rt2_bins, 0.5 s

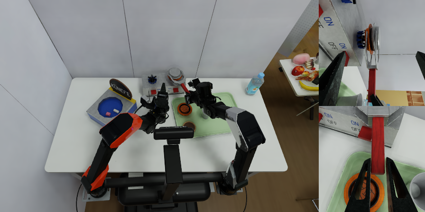R 432 -139 129, 77 35 -53, 41 -91 -1, 16. L 430 1 157, 99 -9 -12, 11 -12 99, 88. Camera -169 40 955, 53 -2 -85, -1 -100 1

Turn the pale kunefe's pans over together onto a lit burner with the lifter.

0 140 134 129 128 128 128 255 128 128 128 128 128 128 14
